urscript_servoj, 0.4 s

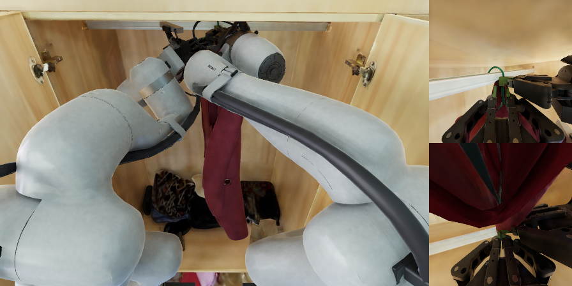R joints 16 -37 13 -133 43 192 146, 487 -14 1031, 95 31 6, -31 95 0, 6. L joints -2 -39 -7 -134 -127 134 121, 486 4 1006, 64 -69 34, -72 -69 -3, 24. Camera -310 0 1172, 81 0 -59, 0 -100 1
servoj([0.2836, -0.6486, 0.2223, -2.3293, 0.7531, 3.3578, 2.5564]) # right
rq_move(239) # right
servoj([-0.0293, -0.6824, -0.1246, -2.3351, -2.2252, 2.3341, 2.1191]) # left
rq_move(188) # left

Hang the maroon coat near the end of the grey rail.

servoj([0.3073, -0.6524, 0.2187, -2.3274, 0.7522, 3.3680, 2.5576]) # right
rq_move(254) # right
servoj([-0.0357, -0.7599, -0.0796, -2.4031, -2.1460, 2.3232, 2.0652]) # left
